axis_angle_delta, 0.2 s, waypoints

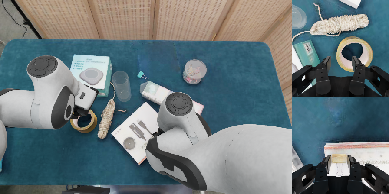R 346 -66 56, 0 0 -100, -74 68 -1, 34. L 389 267 114, 1 -1 -100, -96 28 -1, 45. Camera 177 11 835, 36 2 -93, 10 -100 2

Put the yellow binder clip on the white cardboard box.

right position: 0.4 0.1 0.0; rotation: 0.11 0.23 -0.97 1.3; gripper: 4.8
left position: 1.0 0.3 -2.0; rotation: 0.14 0.25 -0.96 1.8; gripper: 4.5
